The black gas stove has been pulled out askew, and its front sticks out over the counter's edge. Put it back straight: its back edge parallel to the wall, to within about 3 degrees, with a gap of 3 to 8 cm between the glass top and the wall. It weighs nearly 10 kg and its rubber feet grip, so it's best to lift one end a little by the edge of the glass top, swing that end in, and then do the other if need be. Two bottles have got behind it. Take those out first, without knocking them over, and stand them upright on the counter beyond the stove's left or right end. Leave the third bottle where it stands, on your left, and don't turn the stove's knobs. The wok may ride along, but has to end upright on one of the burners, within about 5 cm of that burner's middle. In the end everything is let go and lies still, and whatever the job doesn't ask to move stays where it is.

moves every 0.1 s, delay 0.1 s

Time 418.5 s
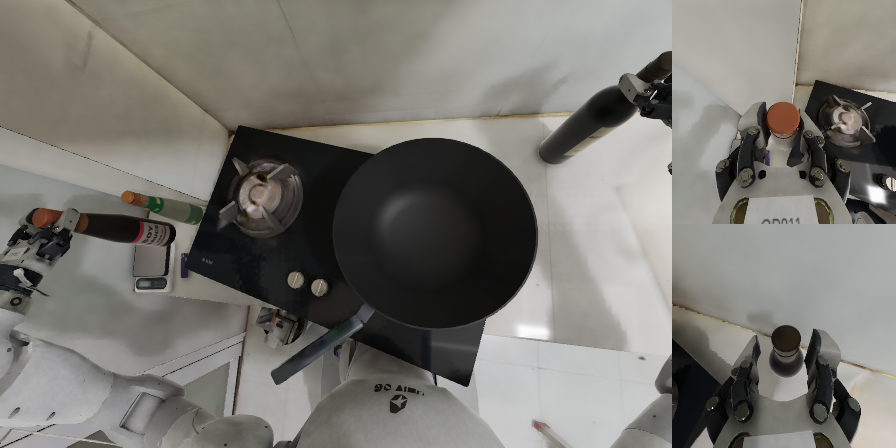C573 R597611327476539589597502525063e617633206 L354586281496538593600498506038e374626180

L482550498499498500490
L493553499
L502553501
L507549501e513517478
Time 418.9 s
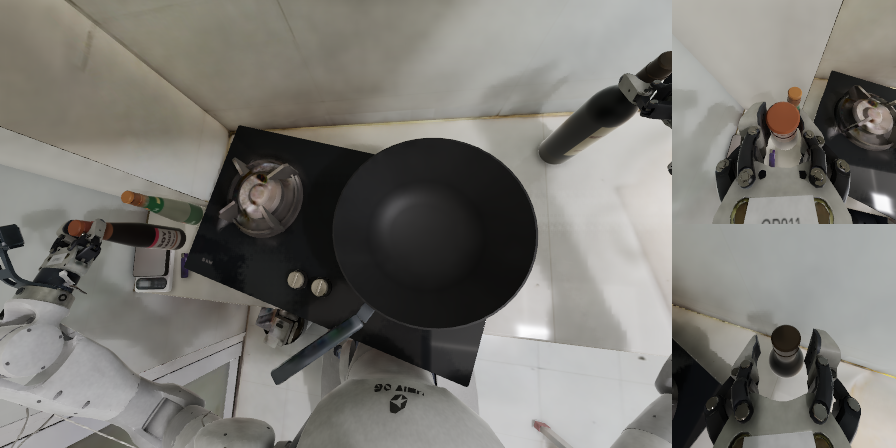C573 R597611327476539589597502525063e617633206 L348606280493537592600497509038e379635172

L507545501e512513478
L506536500
L507528500
L507515501
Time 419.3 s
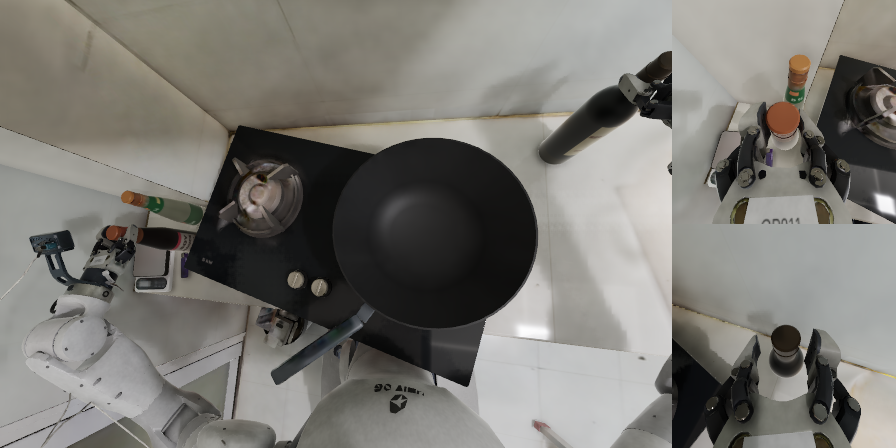C573 R597611327476539589597502525063e617633206 L348621280493538592600497509038e384641167

L507510501
L506504501499501501526
L506501501499501501526
L506500501499501501522
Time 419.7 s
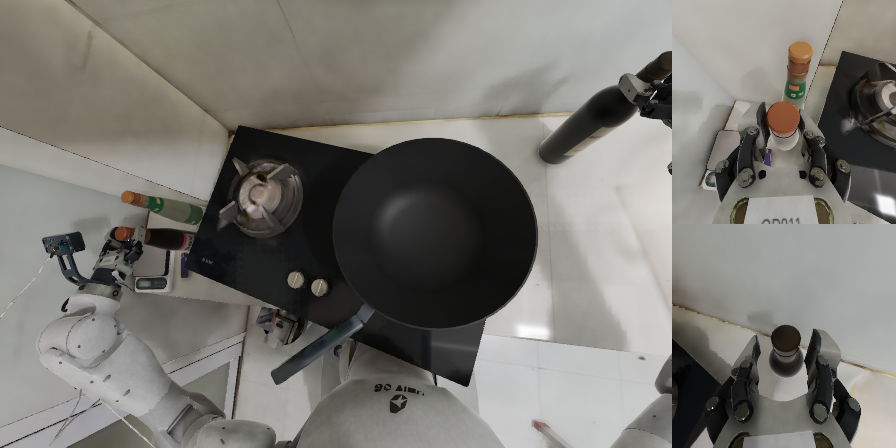C573 R597611327476539589597502525063e617633206 L348622280493537593600498509056e385642166

L505504500499501500506
L505504500
L505505500
L504505500
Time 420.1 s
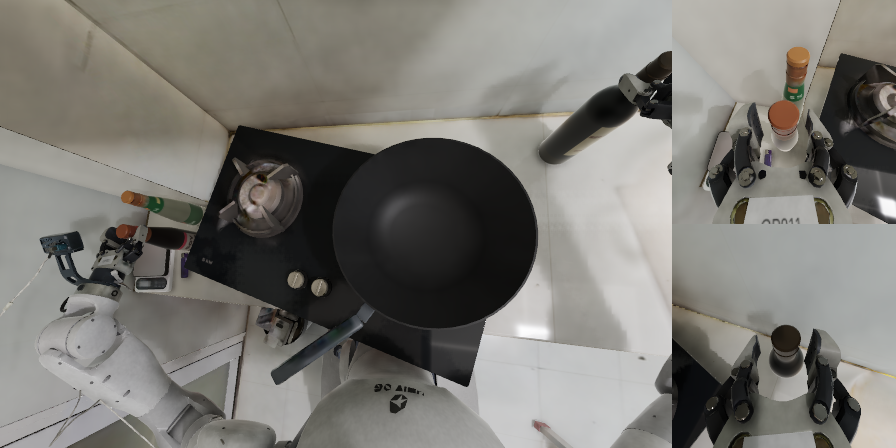C573 R597611327476539589597502525063e617633206 L349622280493537593600498508062e385642166

L502503500
L501502500
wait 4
R502495489 L501496491
R505491478 L501492482
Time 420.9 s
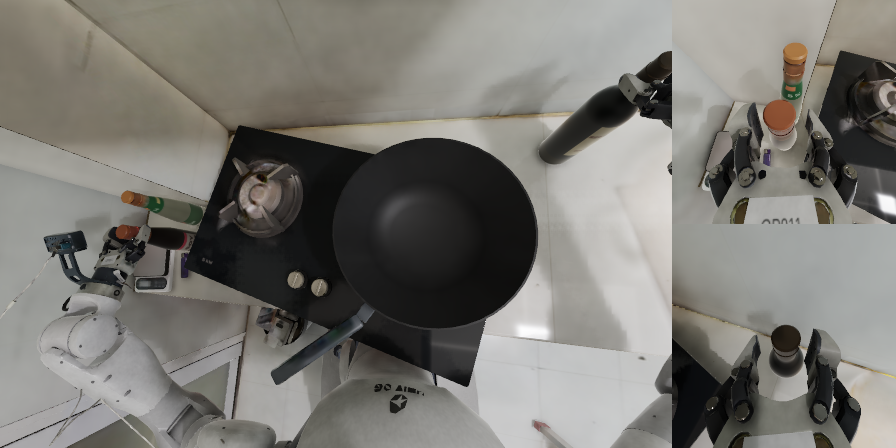C573 R597611325476540588597502526063e618633204 L350623279494539592600497507062e386642165

R503490466499499502500 L500486473
R499494459497498505500 L500484467
R491504453494497509500 L499482465
R483512450492496513500 L499482465
